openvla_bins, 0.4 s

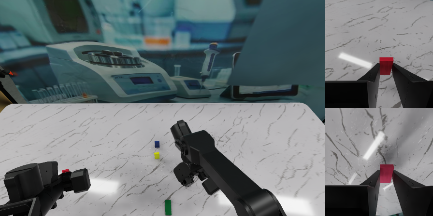R 152 217 587, 39 49 78, -44 -65 62, 17. L -322 225 536, -16 -6 98, 97 -18 15, 17. Camera 619, -1 -69 -72

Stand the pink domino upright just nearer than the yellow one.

128 119 117 128 128 128 38 128 128 128 128 128 128 39
